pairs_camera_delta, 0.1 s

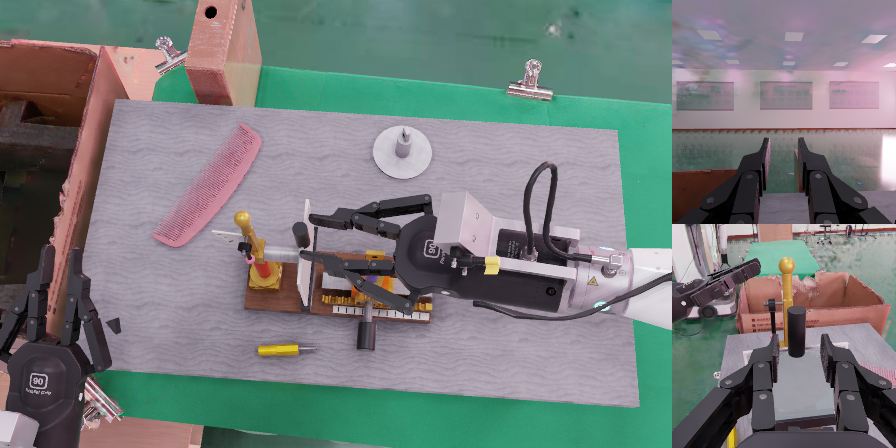R -20 15 674, -96 -14 23, 21 -92 34, 34. L -277 35 672, 11 -99 -1, 99 11 -4, 24. Camera 990, 0 -34 -94

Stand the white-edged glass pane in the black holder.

R: position x=-1 y=+0 z=-3 rotation rx=-0.1 ry=-0.5 rz=+0.0 grip=+1 | L: grip=-1
